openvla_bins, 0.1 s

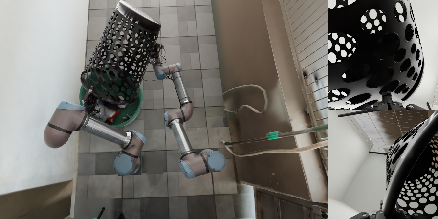R -459 -139 1170, 31 -89 -33, 37 -20 91, 8. L -106 -509 1313, -15 -47 -87, 99 0 -17, 0. Camera 1731, 0 -25 -97

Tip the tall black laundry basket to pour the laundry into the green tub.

128 128 128 128 128 128 0 128 128 128 128 128 128 1
